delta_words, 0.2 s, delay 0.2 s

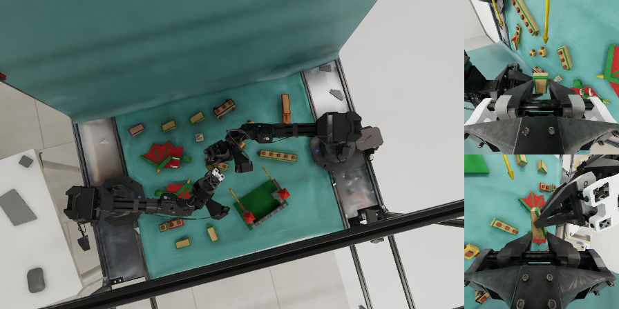R -66 1292 127, -58 68 -45, -69 -70 -18, 31. L -54 1290 90, 38 70 60, -60 68 -42, 31. Camera 1495, 1 99 12, 100 -1 0

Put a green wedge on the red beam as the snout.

R right 0 open 19 L near 1 tipnear 1 close 31
